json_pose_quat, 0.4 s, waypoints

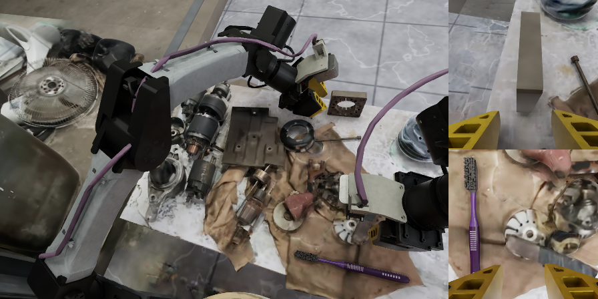R 264 -135 86, -3 35 -93, 99 12 2, 32. L 519 -13 42, 8 -80 -59, -99 -15 7, 39. Camera 95 -23 561, 42 30 -86, 33 -93 -16
{"right": {"position": [0.264, -0.135, 0.086], "rotation": [0.130, -0.650, -0.738, -0.125], "gripper": 0.032}, "left": {"position": [0.519, -0.013, 0.042], "rotation": [0.317, 0.686, -0.572, 0.320], "gripper": 0.039}}

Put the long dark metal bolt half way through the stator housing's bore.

{"right": {"position": [0.313, -0.127, 0.093], "rotation": [0.071, -0.624, -0.771, -0.107]}, "left": {"position": [0.503, 0.030, 0.120], "rotation": [0.327, 0.662, -0.571, 0.359], "gripper": 0.040}}
